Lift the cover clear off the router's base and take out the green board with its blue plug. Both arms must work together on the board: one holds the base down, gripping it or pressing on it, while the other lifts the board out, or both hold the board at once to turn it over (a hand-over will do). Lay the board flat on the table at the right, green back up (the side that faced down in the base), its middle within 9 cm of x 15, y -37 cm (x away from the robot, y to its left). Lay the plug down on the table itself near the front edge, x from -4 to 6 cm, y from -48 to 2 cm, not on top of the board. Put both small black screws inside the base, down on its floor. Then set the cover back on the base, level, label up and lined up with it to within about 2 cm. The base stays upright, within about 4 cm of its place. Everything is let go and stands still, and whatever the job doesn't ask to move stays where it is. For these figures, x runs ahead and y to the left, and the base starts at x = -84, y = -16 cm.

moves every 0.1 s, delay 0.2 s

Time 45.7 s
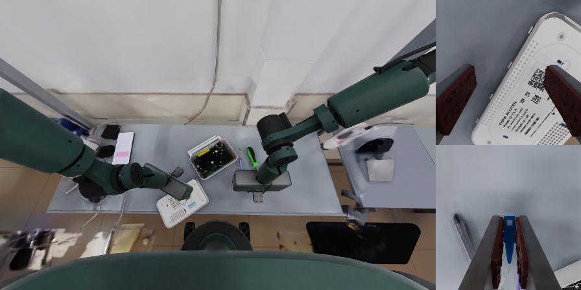C566 R532640265498600491400498500008e588524294 L472645278512598516590496457049e435508278 E500566

L545492554506474491500e486536521
L530494547501471494500e486538519
L515498536496469496500e486540516
L502503523491469499500e486540513
L493508509486472501500e487539511
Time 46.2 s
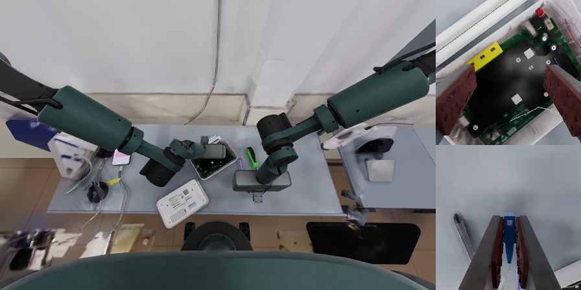C566 R532640265498600491400498500008e588524294 L494641307513593533599484506049e428526288 E500566

L489510498483475502500e487536508
L488510490482479502500e489532505
L490509486483484501500e491526503
L493507487487488501500e493519502
L496504491492493501500e497512501
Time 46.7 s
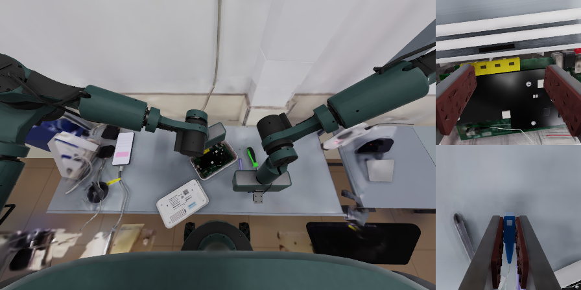C566 R532640265498600491400498500008e588524294 L488645306500600505586497552049e422543292 E500566

L498501496497498500500e498505500
hold
hold
hold
hold
